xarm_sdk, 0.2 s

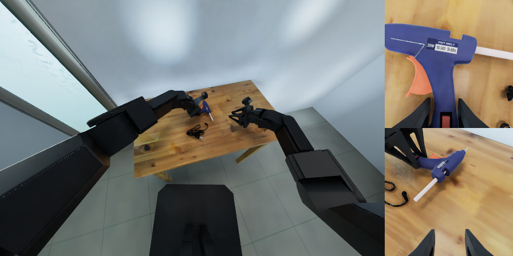R 596 -185 87, 51 68 -52, 80 -60 -1, 29. L 649 -5 38, 22 -47 -86, -90 -43 1, 27. Base. Camera 218 25 585, 51 1 -86, 1 -100 0
right.set_servo_cartesian([596.1, -184.6, 86.8, -179.2, -58.9, 52.1])
right.set_gripper_position(248)
left.set_servo_cartesian([648.5, -4.7, 37.7, 179.5, -31.1, -64.5])
left.set_gripper_position(233)
base.move(0.0, 0.0, 0.0)

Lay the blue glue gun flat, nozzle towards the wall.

right.set_servo_cartesian([596.2, -184.4, 86.6, -178.9, -58.9, 52.0])
right.set_gripper_position(258)
left.set_servo_cartesian([645.9, -6.7, 27.6, 179.5, -30.8, -65.5])
left.set_gripper_position(0)
